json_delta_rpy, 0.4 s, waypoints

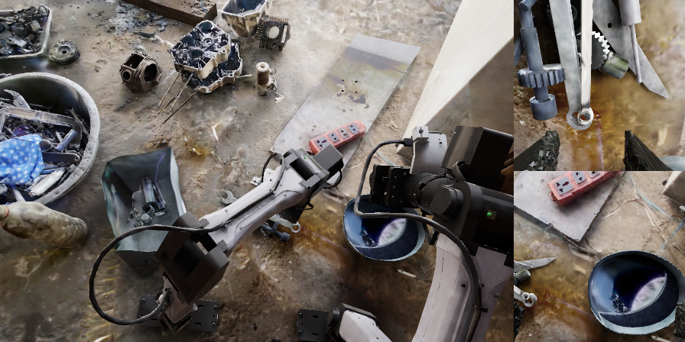R 280 -243 324, 51 1 -86, 1 -100 0, 94. L 270 -59 121, 2 0 -100, 88 -47 2, 41. Camera 48 15 865, 39 2 -92, 8 -100 1

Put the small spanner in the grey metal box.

{"left": {"position": {"x": -5.8, "y": -2.5, "z": -26.0}, "rotation": {"roll": 0.3, "pitch": 2.0, "yaw": 2.1}, "grip": 0.43}}
